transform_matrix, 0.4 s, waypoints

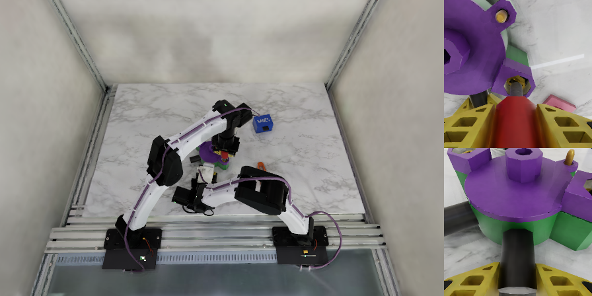R 251 37 25, 89 -14 -43, -15 -99 0, 26. L 297 -32 104, -4 1 -100, -26 -96 0, 30. Camera -171 -4 943, 51 -2 -86, -1 -100 1
right matrix: 0.429 -0.149 0.891 0.251 -0.062 -0.989 -0.136 0.037 0.901 0.003 -0.434 0.025; gripper: 0.026
left matrix: 0.964 -0.263 -0.040 0.297 -0.263 -0.965 0.013 -0.032 -0.042 -0.002 -0.999 0.104; gripper: 0.030

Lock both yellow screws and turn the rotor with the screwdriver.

right matrix: 0.428 -0.148 0.891 0.250 -0.064 -0.989 -0.133 0.036 0.901 0.000 -0.433 0.025; gripper: 0.000
left matrix: 0.452 -0.891 -0.039 0.296 -0.891 -0.453 0.019 -0.030 -0.035 0.026 -0.999 0.100; gripper: 0.000
